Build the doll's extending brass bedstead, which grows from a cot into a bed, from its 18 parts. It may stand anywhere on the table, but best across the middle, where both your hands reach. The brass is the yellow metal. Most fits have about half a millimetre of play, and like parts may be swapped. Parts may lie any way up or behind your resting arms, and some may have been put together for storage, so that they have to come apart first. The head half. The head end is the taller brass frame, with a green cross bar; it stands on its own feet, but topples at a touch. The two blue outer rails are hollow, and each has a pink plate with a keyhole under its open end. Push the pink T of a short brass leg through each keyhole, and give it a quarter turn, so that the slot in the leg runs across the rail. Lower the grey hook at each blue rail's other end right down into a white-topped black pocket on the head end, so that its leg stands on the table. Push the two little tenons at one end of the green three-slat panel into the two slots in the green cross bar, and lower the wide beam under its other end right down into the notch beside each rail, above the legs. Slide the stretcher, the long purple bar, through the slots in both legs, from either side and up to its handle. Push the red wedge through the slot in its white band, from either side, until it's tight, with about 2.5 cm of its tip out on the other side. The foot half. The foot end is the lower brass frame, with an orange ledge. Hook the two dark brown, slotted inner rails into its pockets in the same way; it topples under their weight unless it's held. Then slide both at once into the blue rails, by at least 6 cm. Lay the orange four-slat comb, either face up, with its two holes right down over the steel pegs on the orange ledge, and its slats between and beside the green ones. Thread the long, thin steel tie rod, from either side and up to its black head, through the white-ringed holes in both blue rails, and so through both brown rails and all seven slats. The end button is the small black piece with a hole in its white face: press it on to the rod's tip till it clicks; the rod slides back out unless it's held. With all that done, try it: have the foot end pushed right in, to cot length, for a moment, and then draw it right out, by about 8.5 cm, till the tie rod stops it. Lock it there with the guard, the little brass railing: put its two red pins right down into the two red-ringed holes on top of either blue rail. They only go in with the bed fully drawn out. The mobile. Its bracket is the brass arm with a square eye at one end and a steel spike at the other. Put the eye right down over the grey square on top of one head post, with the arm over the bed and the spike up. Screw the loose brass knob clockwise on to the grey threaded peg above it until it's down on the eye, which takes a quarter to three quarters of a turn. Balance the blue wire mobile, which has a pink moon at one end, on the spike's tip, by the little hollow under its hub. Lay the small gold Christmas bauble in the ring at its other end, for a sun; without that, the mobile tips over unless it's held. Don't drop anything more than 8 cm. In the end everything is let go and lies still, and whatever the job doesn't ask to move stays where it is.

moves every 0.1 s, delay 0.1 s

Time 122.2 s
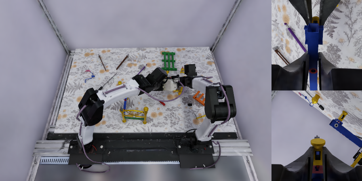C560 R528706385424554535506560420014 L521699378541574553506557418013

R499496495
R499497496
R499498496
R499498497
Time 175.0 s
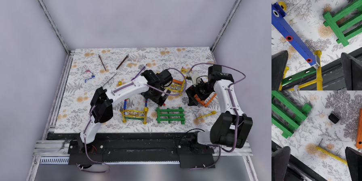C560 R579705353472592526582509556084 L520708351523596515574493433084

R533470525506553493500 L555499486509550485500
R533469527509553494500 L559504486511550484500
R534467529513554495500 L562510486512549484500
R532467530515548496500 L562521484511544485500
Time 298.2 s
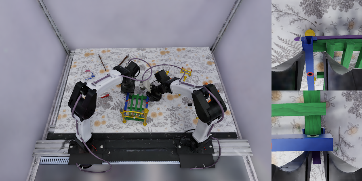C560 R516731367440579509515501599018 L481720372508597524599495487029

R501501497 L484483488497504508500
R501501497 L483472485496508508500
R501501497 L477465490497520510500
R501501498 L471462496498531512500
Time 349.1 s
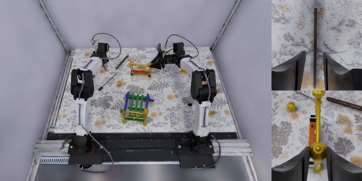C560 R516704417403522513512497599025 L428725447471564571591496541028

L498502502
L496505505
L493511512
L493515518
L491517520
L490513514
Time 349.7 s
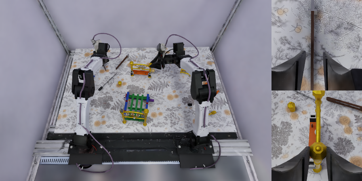C560 R516704417403522513512497599025 L428728451471564571591495541028

L490508511
L492504511500499500500
L493502512
L493505511
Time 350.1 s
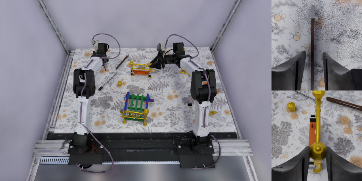C560 R516704417403522513512497599025 L427730454471564571591495541028

L493508505
L492509505
L492508505
L492506507
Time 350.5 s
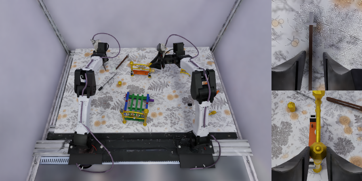C560 R516704417403522513512497599025 L426732456471564571591495542028

L493504505
L493503503
L494502502
L495501502
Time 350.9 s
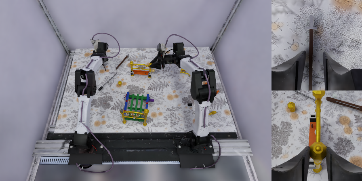C560 R516704417403522513512497599025 L425733457471565571591495542028

L495502502
L495503501
L496503501
L497501501
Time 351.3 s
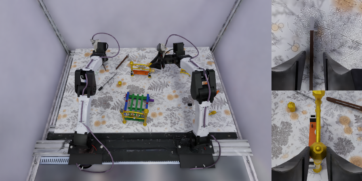C560 R516704417403522513512497599025 L424733457471565570591495542028

hold
hold
hold
L501499500501500500472
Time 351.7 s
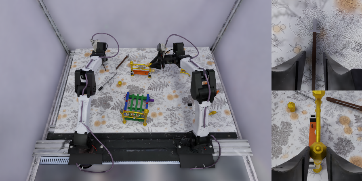C560 R516704417403522513512497599025 L424733457470565570591496542028

L501499500501500500472
L501499500501500500481
hold
hold
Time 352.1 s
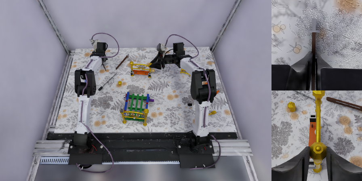C560 R516704417403522513512497599025 L424733457470565570591496542005

hold
hold
hold
hold
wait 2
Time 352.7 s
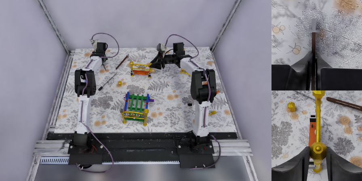C560 R516704417403522513512497599025 L424733458471564571591495542005

L499500498
L500500497
L500500497
L500500497
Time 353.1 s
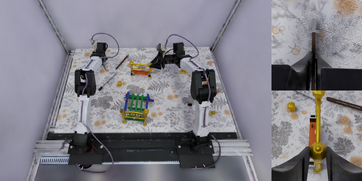C560 R516704417403522513512497599025 L424733458471563572591495542005

L499500497
L499500497
L500500497
L500500498
L499499495497500501496
L498498493496500501496
L502485492497500501496
L505472492498500500496
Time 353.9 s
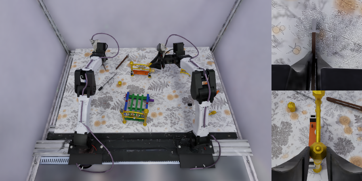C560 R516704417403522513512497599025 L424733457470564571591496542005

L522459482499503500496
L538446474502506499496
L559439464504510499496
L573436461505513498496
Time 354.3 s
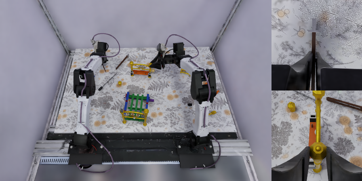C560 R516704417403522513512497599025 L430728447473570566593500538005

L578442459506515497496
L574454456504516497496
L568470450502516497496
L566476448501517497496
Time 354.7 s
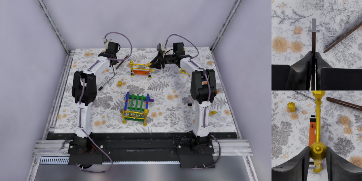C560 R516704417403522513512497599025 L454714431486569571598499520005

L567481446501520496496
L571481447502522495496
L566492456502521495496
L561502467503520496496
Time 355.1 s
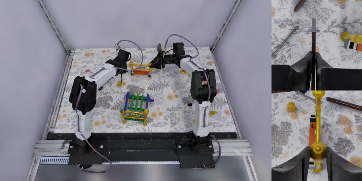C560 R516704417403522513512497599025 L473713410501573568600499499005

L542507486503514496496
L526507498503509497496
L513498509504504496496
L509493514505502496496
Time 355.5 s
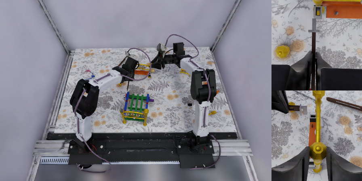C560 R516704417403522513512497599025 L482717403509575566599499488005

L508494513505501496496
L508494512504501497496
L508494512504501497496
L507494512504501497496
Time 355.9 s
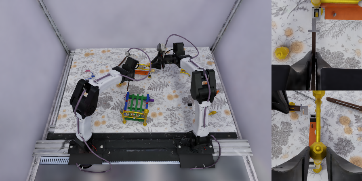C560 R516704417403522513512497599025 L483716403509574566599499487005

L507495512504501497496
L506496510503501497496
L504497508
L503499506
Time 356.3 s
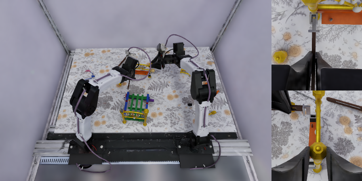C560 R516704417403522513512497599025 L484715405512572568599497486005

L502500504
L502499502
hold
hold
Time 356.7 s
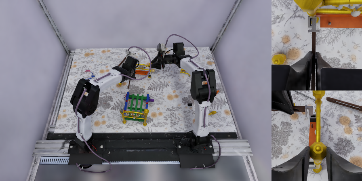C560 R516704417403522513512497599025 L484715406512572569599496486005

hold
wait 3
L498500501500499501496
L497501502
L496503503
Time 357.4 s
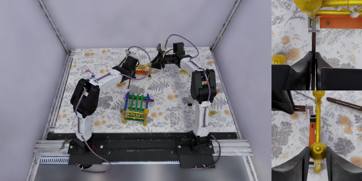C560 R516704417403522513512497599025 L485715407513571569599496486005

L495507503
L495509503
L496509502500499502496
L497507501
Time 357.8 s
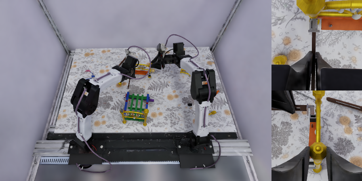C560 R516704417403522513512497599025 L484716407512572569599496487005

L498505500
L498504500
L497504500
L497505500
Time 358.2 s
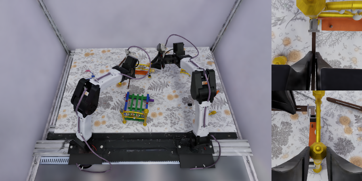C560 R516704417403522513512497599025 L484716408512571569599496487005

L497505499
L497505499
L497505499
L497505499
L497504499
L498503499
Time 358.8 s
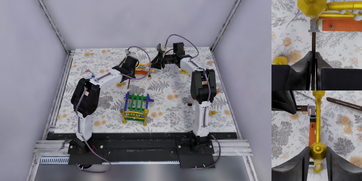C560 R516704417403522513512497599025 L483716408511571570599497487005

L499502499
L500502499
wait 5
L501501499
L502501498
L503501498
L502502497
L502502498
L501501498
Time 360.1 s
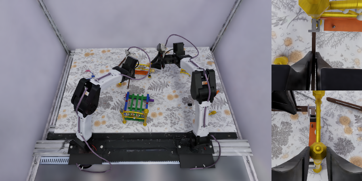C560 R516704417403522513512497599025 L483717408510571569599498487005

hold
L502499499
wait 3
L502500500
L503500499
L504501499
L504501499
L503500499
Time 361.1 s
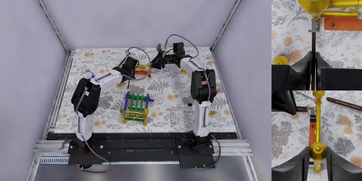C560 R516704417403522513512497599025 L483718407510571569599498487005

L502500500
L502499500
L502499500
hold
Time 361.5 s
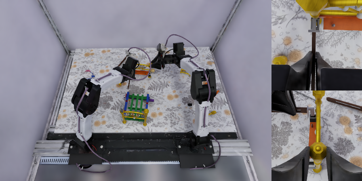C560 R516704417403522513512497599025 L484718407510571569599498488005

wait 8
L500499501
L500500501
L500502501
L501503501
L501505501
L501506501
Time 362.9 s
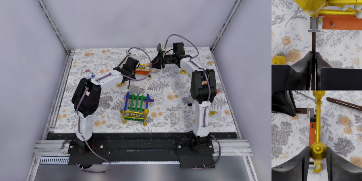C560 R516704417403522513512497599025 L484718407510571569599498488005

L501506500
L501506499
L501505499
L501504499
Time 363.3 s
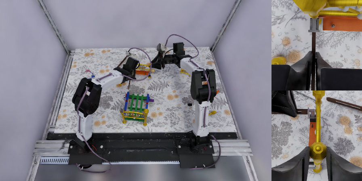C560 R516704417403522513512497599025 L484719408510571570599498488005

L501504499
L501504499
L501504499
L501504498
L501504498
L501503499
L501502499
L501501498
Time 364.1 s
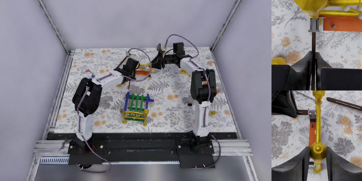C560 R516704417403522513512497599025 L484720408509571570599498488005

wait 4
L501501499
L501502499
L501505499
L500508499
L500509499
L500511500500501500496
L500512500
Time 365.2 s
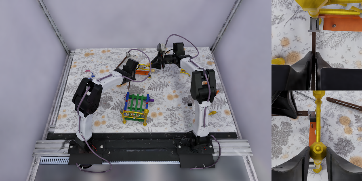C560 R516704417403522512512497599025 L484721408510571570599498488005

L500510500
L501507500
L500505499
L500503499
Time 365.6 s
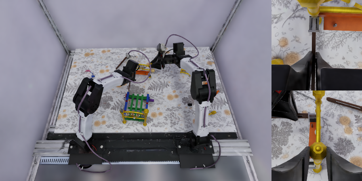C560 R516704417403522512512497599025 L484723408510570570599498488005

L500503500
L500503500
L500502499
L500502499
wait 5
L501501499499501501516
L500501500499501500516
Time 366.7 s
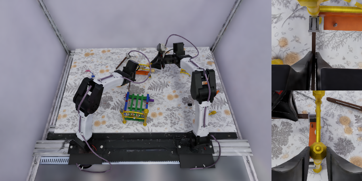C560 R516704417403522512512497599025 L484724408510571570599498488005

L500501500499501500514
L498499501
L496497502
L495497502
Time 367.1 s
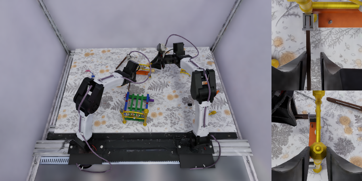C560 R516704417403522512512497599025 L485725407513572568599496485019

L496497502
L496497502
L496497502
L496497501
L497497499500498501500
L496493492499499502500
L495489485
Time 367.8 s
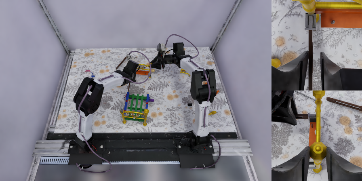C560 R516704417403522512512497599025 L484725406510573568599499487019

L493474483498502503500
L492459482498505503500
L488436505507512501500
L486417530516518497500
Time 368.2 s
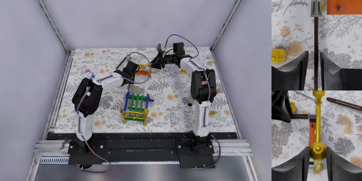C560 R516704417403522512512497599025 L481722401508576565599504483019

L479431554522524493509
L467451569526527491509
L469480574527530488507
L479503572527534487500
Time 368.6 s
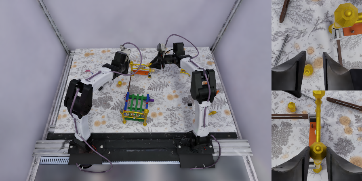C560 R516704417403522512512497599025 L467709419522563574595503469028

L492528566523533487500
L498548561520532487500
L504542542514524490500
L507521531512517491500
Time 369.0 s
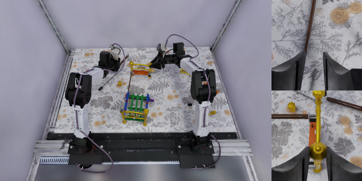C560 R516704417403522512512497599025 L458731435543554572586498450028

L512485523514512493500
L515476518512509494500
L514482510509508496500
L512482508507506496500
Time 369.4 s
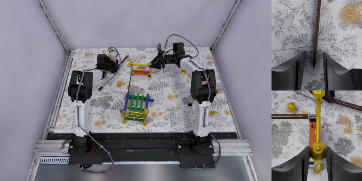C560 R516704417403522512512497599025 L458732439549548573584498445027

L511483509507505497500
L510483508507505497500
L508485508506504497500
L507490504504503498500
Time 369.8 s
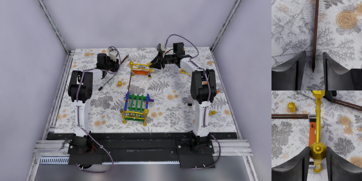C560 R516704417403522512512497599025 L459728440552544573582499443027

L504496502
hold
L500503499
L500503499
